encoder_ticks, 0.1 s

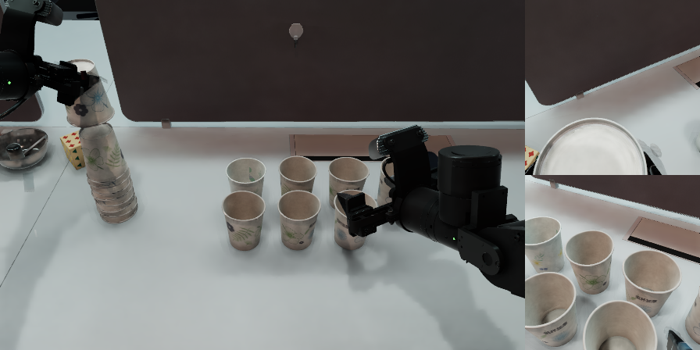R joints 15 86 50 15 -11 -5, 437 -144 149, 81 43 -41, 45 -89 -3, 86. L joints 8 105 103 -23 33 18, 546 282 277, 80 -43 -41, -48 -88 -1, 55. Camera -34 11 583, 76 0 -65, 0 -100 0
2224,3028,2616,2220,1927,1996,86,2134,3239,3215,1781,2419,2250,55

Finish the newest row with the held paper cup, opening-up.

2269,2971,2685,2084,1975,2141,87,2108,3213,3192,1773,2394,2140,49
